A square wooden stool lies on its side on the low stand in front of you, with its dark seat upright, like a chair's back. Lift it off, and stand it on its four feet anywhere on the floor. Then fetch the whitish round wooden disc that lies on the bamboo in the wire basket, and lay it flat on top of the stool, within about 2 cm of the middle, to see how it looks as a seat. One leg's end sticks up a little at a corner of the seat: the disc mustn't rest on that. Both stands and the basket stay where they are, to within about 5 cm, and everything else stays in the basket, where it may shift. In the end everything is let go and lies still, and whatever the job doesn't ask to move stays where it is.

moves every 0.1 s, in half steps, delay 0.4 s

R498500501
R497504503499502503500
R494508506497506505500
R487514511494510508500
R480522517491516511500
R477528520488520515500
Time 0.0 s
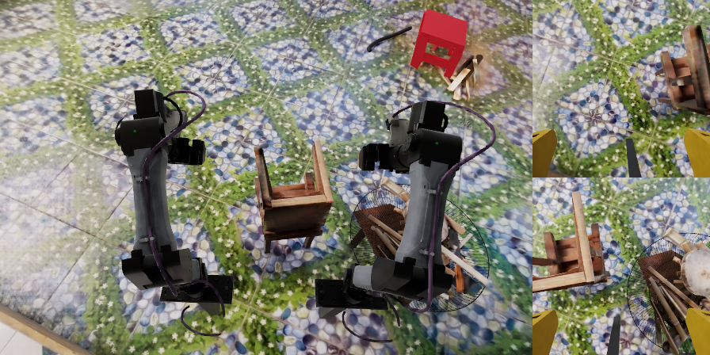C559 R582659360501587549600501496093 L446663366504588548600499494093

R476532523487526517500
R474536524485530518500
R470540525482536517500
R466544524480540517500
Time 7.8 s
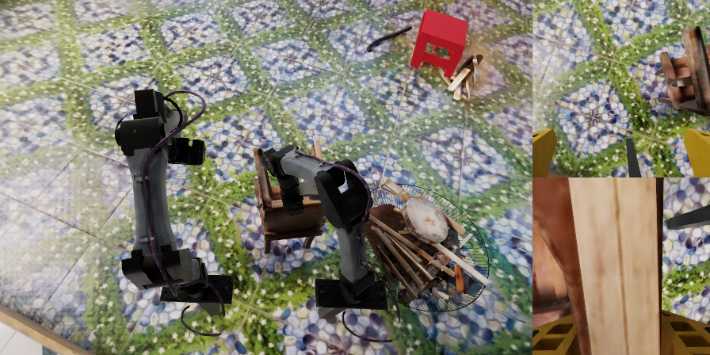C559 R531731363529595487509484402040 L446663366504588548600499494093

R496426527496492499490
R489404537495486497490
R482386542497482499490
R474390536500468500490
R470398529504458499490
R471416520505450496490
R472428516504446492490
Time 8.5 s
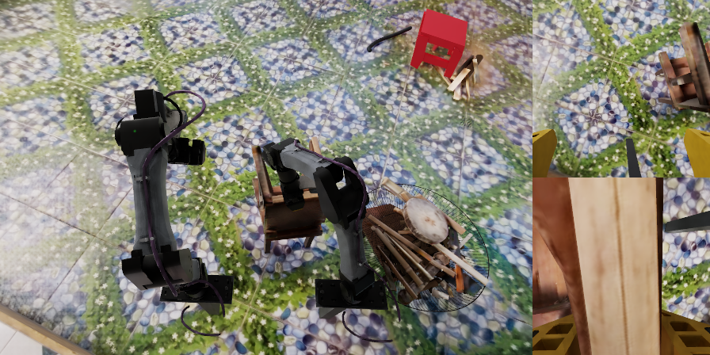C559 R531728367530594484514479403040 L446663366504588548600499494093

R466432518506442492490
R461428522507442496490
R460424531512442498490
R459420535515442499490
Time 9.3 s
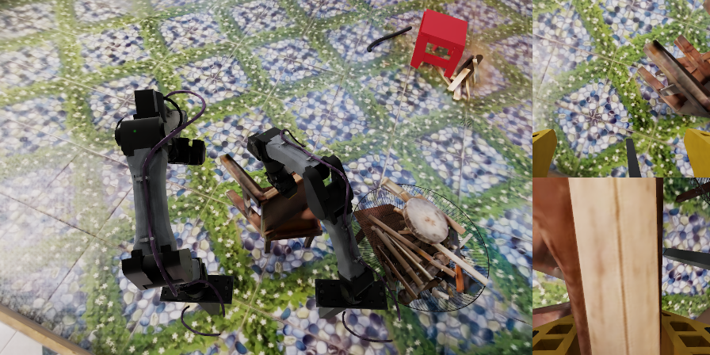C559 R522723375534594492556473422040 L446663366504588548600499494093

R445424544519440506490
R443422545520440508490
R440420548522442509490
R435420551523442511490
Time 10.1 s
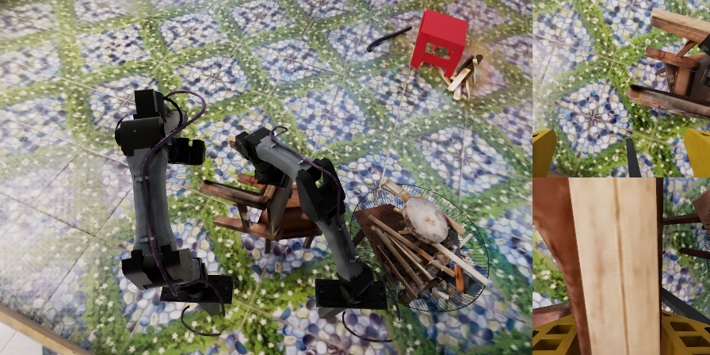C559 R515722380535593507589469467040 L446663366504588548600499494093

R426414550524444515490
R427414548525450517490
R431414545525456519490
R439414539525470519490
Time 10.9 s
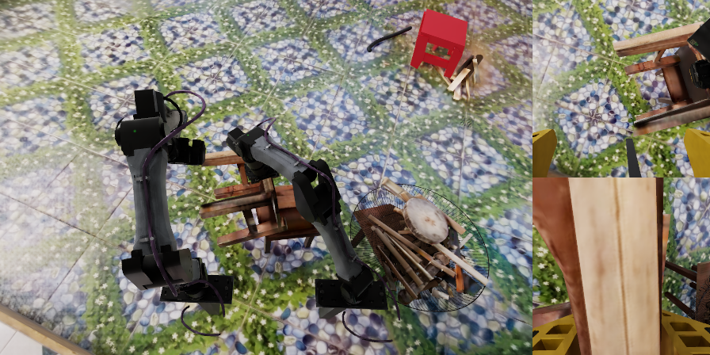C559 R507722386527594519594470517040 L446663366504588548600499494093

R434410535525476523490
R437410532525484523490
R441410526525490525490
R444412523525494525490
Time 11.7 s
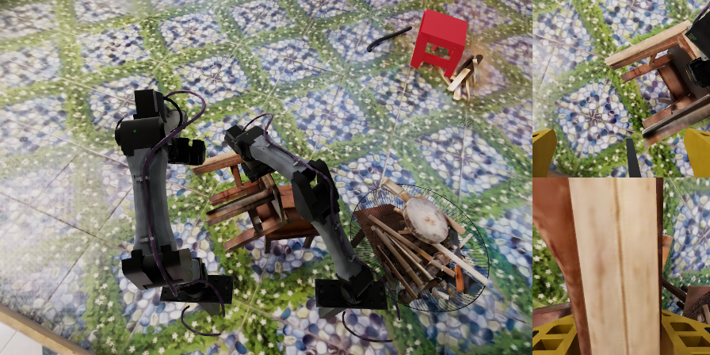C559 R504722389523594523589469535040 L446663366504588548600499494093

R476432517517502518490
R492452509511504513490
R501464504507504508490
R503474503504504505490
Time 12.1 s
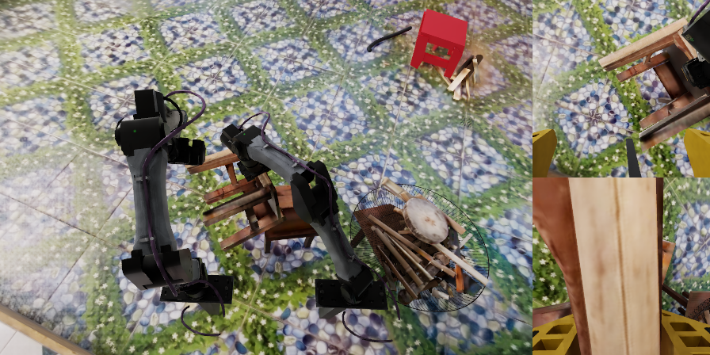C559 R499719390519594527589471536040 L446663366504588548600499494093

R503486501
R501496502
hold
hold
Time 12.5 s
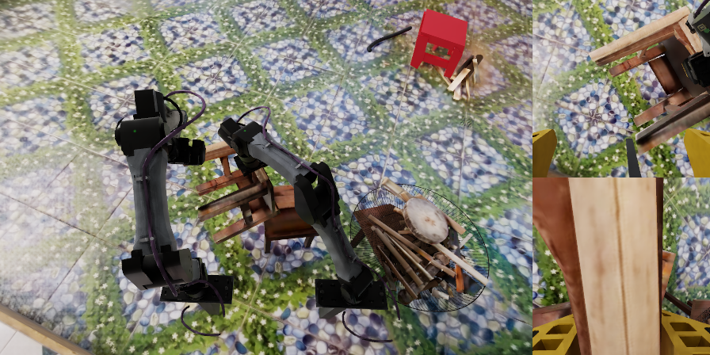C559 R497713391514594532590474535040 L446663366504588548600499494093

R497500503
R497500503
R497500503
R497500505
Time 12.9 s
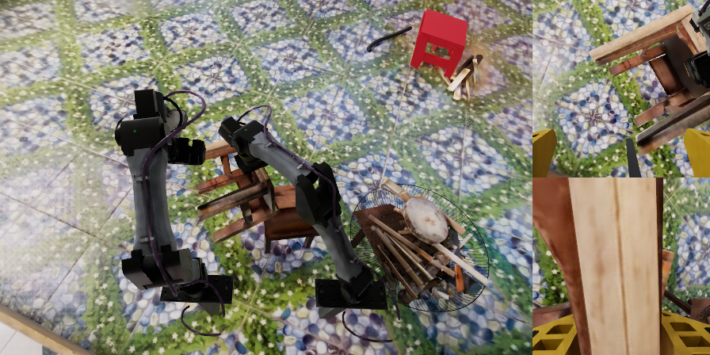C559 R498711390514594532591475534040 L446663366504588548600499494093

R476500510506484498490
R455502515511468496490
R439506520515454493490
R425516523518446490490
R416520526521440487490
R414524533523440486490
R414532540525440485490
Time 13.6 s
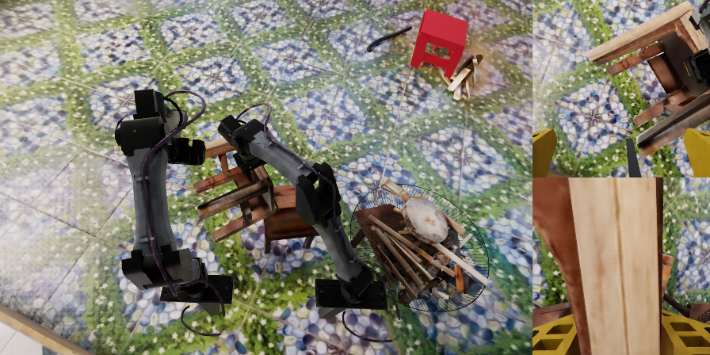C559 R496710391512593535589475538040 L446663366504588548600499494093

R418542545524442483490
R417552549526444483490
R415558550526444483490
R413558548526444483490
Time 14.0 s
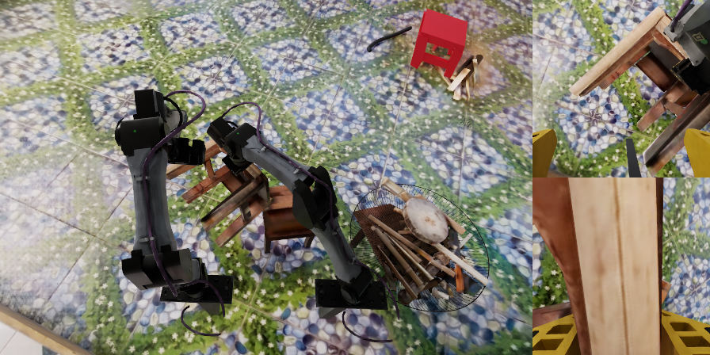C559 R486706391502590543575470559040 L446663366504588548600499494093

R408552548528442484490
R405546549532442489490
R400542548535442490490
R398542549536444494490
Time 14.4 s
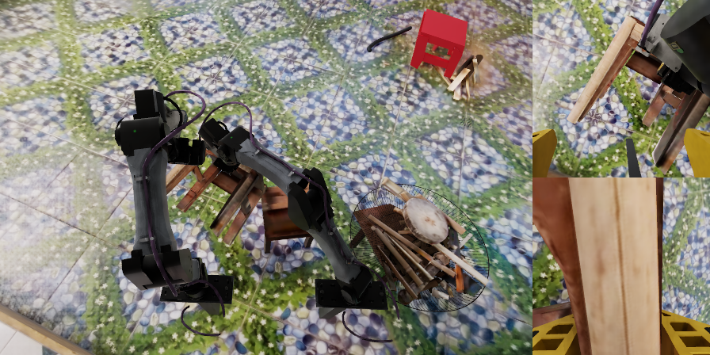C559 R477707394494587549555462575040 L446663366504588548600499494093

R396546550537444496490
R394550549539444497490
R394552549544444500490
R398556549549448502490
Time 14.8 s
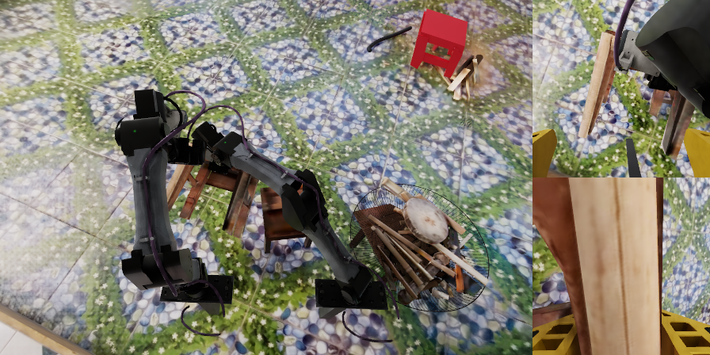C559 R468710396486583553531452582040 L446663366504588548600499494093

R402564548555452507490
R413574548560460509490
R423576547566468516490
R434568550573478524490
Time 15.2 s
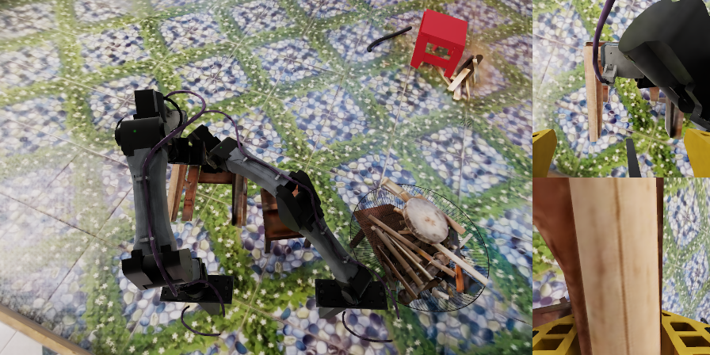C559 R459712400474578557508443581040 L446663366504588548600499494093

R441556551579484533490
R446544554587490538490
R449534555593494545490
R454542551601498548490
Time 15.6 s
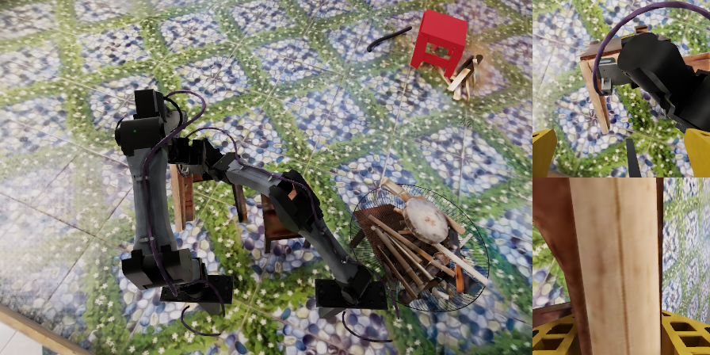C559 R453724401464569563492431572040 L446663366504588548600499494093

R461554547608500550490
R470544542600504546490
R479562532604506545490
R487578525606508546490
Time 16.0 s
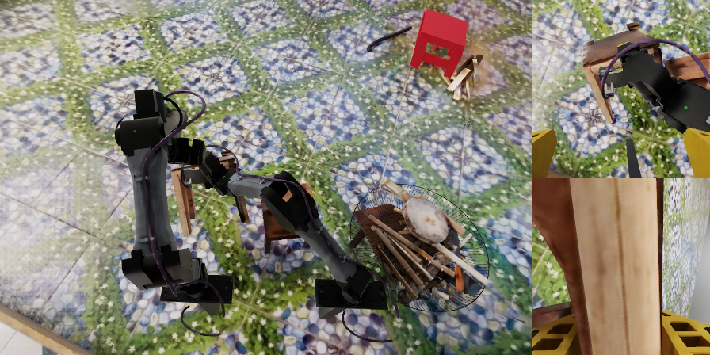C559 R450735404457560568489422562040 L446663366504588548600499494093

R494566521601510544490
R497560516598510545490
R498546513594512546490
R494520515589512550490
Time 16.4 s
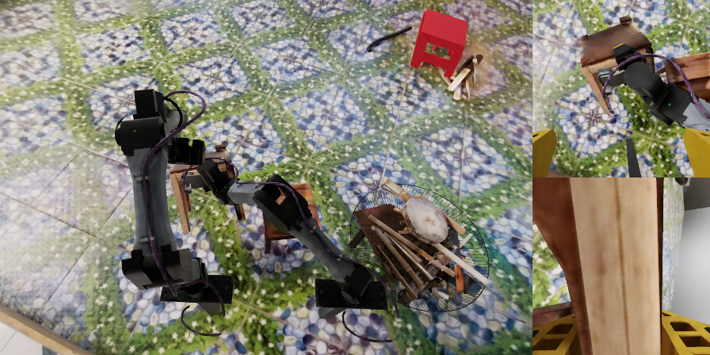C559 R447743407452547574491413549040 L446663366504588548600499494093

R492494513586512553490
R492478513582510555490
R493472511580510555490
R497488503572510550490
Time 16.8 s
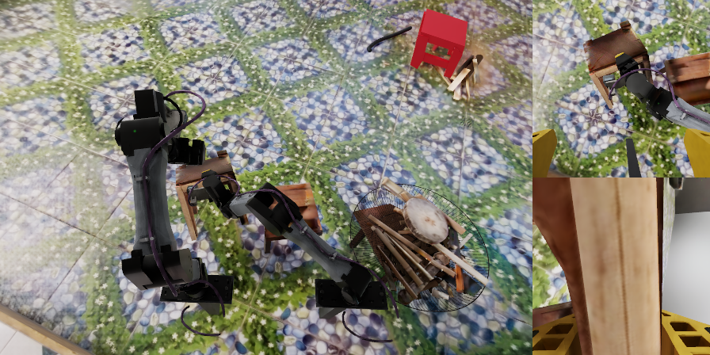C559 R448762406452542577488410542040 L446663366504588548600499494093

R504506494562510540490
R517524482544510525490
R523534473527508506490
R530552463519506500490
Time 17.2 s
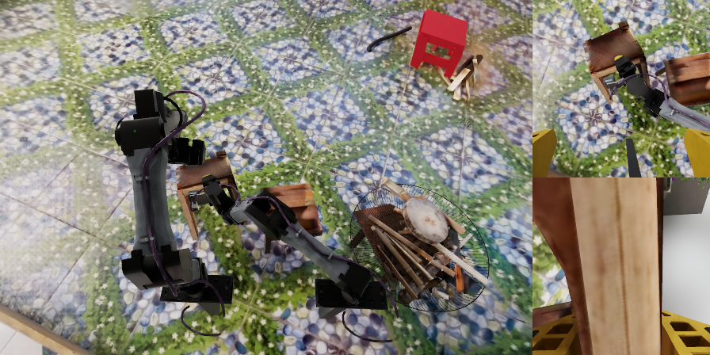C559 R446770408450532581491406532040 L446663366504588548600499494093

R534572451516506497490
R543588433513504496509
R548602416513504496500
R553614402511502494519
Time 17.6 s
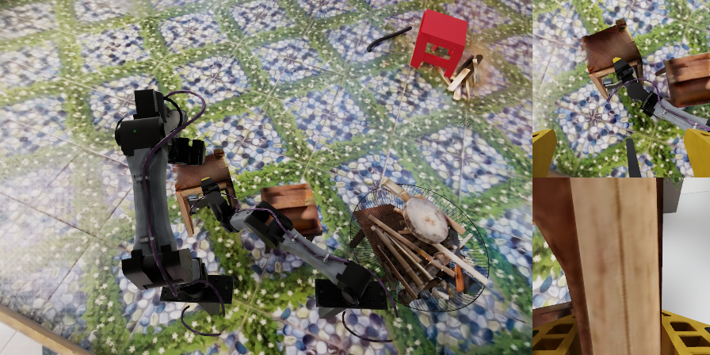C559 R444774408450519584498402521040 L446663366504588548600499494093

R554612410509500495518
R552612423504498492510
R555616439501498489500
R567626429499500490500
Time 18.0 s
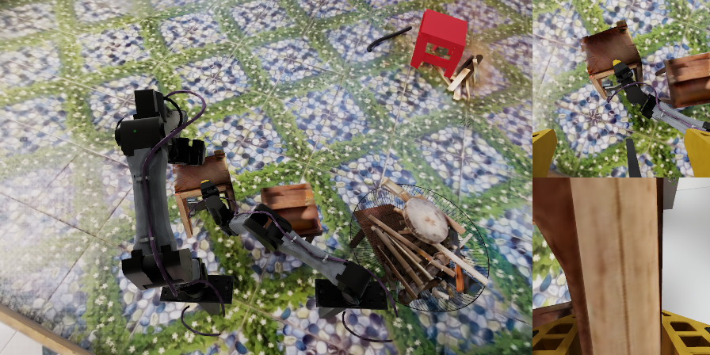C559 R443774405452516586500402518044 L446663366504588548600499494093

R567624431499500490518
R568624433499500490518
R567624442497502486509
R569626449496502487500
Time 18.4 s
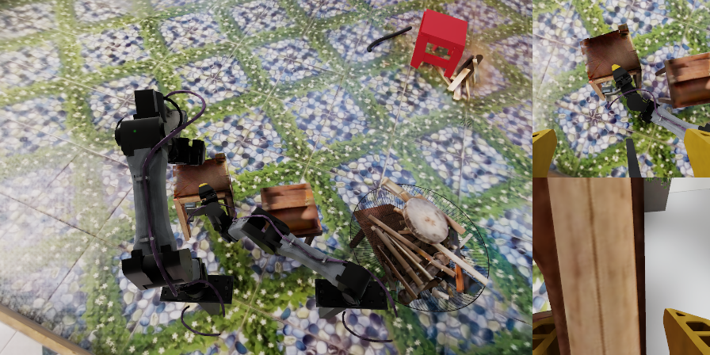C559 R442775401451513586501401515058 L446663366504588548600499494093

R571622453496502487500
R571624453496502487500
R567620456495502485500
R570620445493504485500
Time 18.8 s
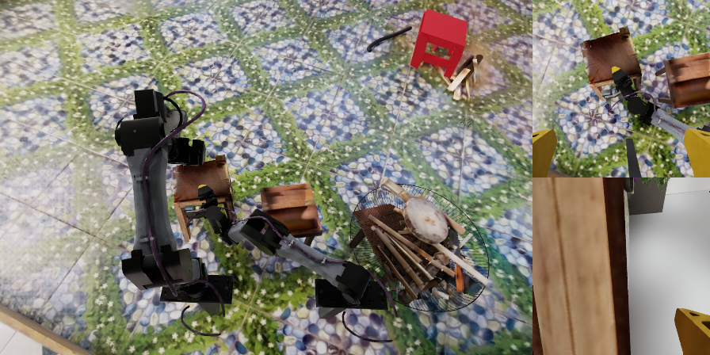C559 R442775398450511586502401514076 L446663366504588548600499494093

R564612434490504484500
R556596428492504488518
R541572429494502494517
R527558442494500496509
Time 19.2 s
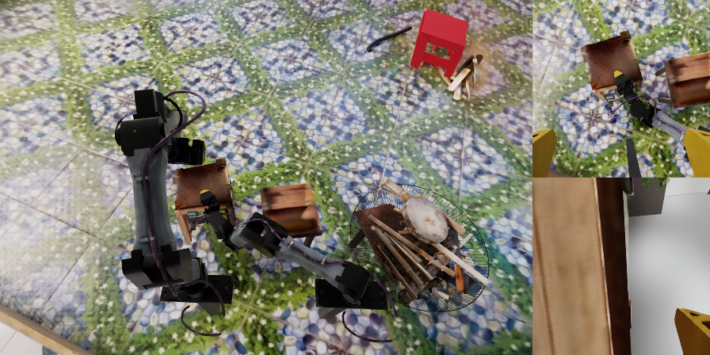C559 R445780393450510586502401513076 L446663366504588548600499494093

R525564456491498492500
R527562474490500491500
R530566482490500489500
R542566456482500485500
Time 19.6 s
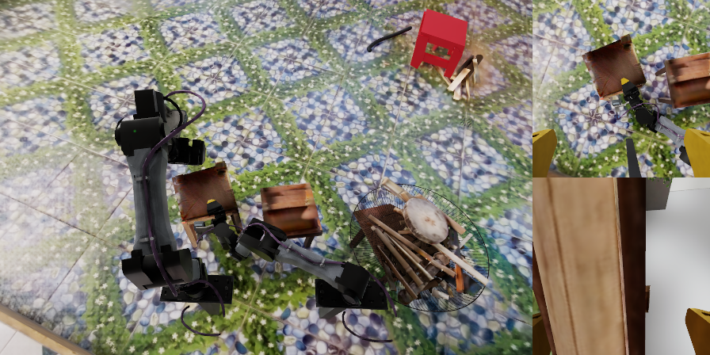C559 R451788385452512587500401514092 L446663366504588548600499494093

R553566427475498483500
R546552425477498482500
R514496430482498496500
R511490427480498496500
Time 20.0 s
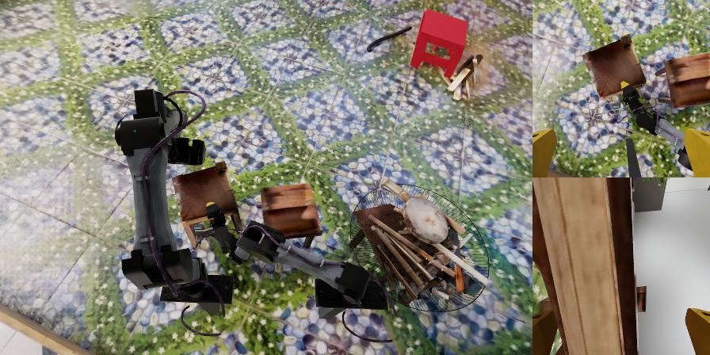C559 R451787383452510587503401513092 L446663366504588548600499494093

R510486437482500498500
R510450454480500498495
R512420466478498499495
R515384489477496495489
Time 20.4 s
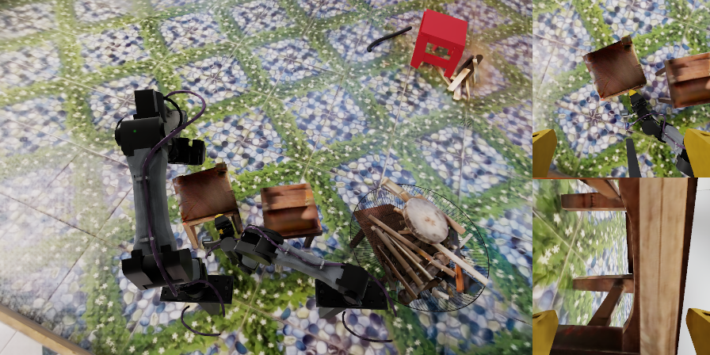C559 R460795371453524585493403523093 L446663366504588548600499494093

R503366503477492495491
R505370509473486490488
R517384513471484484491
R529400511467484477487
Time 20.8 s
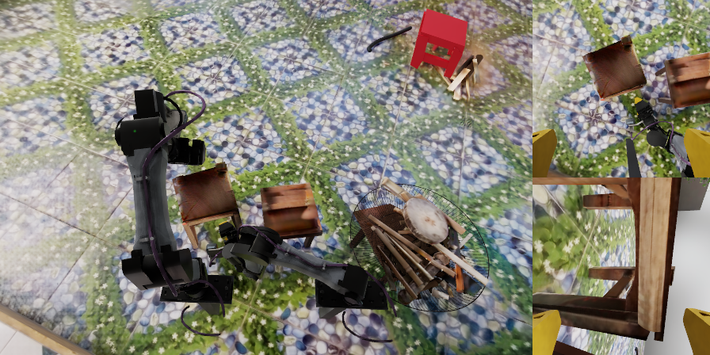C559 R466789362454533582490406532087 L446663366504588548600499494093

R535410505466482474491
R527456491470484474495
R520502483475486477500
R519546475479488475500
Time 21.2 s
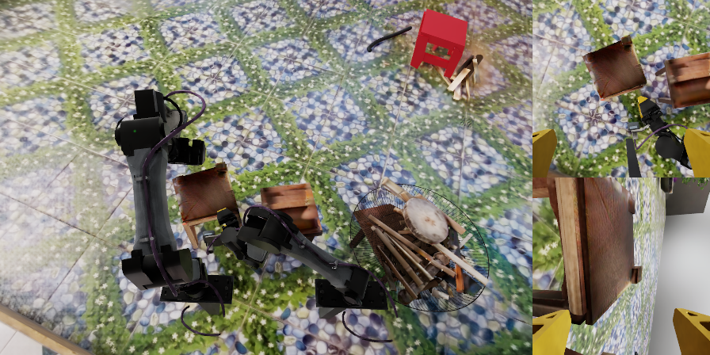C559 R466762365450537578490408538071 L446663366504588548600499494093

R523560473479490475500
R520548478483492480500
R517542482486492484500
R514534487489494485500
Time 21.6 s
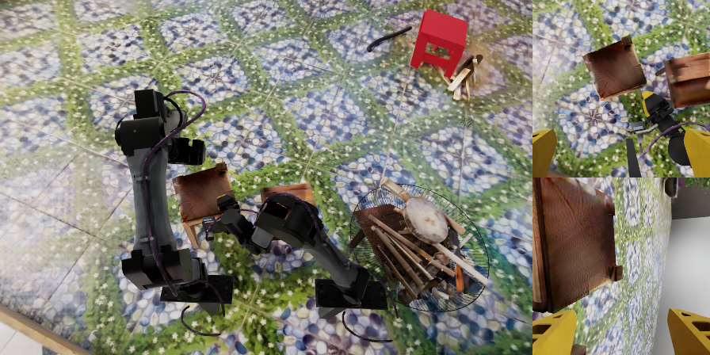C559 R468746368448543574487410543065 L446663366504588548600499494093

R512524492492496488500
R509514497496498493500
R506506500
hold
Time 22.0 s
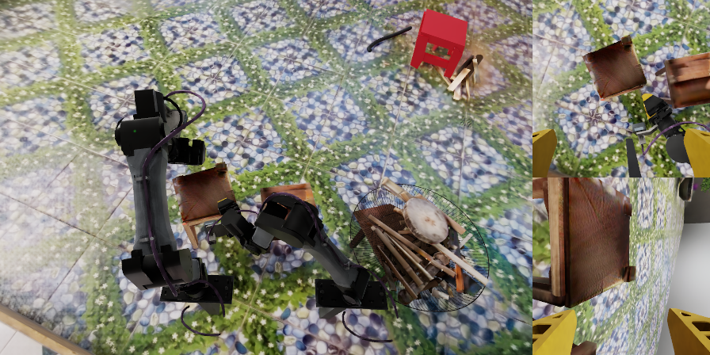C559 R469750366449549570481414547065 L446663366504588548600499494093

hold
hold
R499496503
R498496501
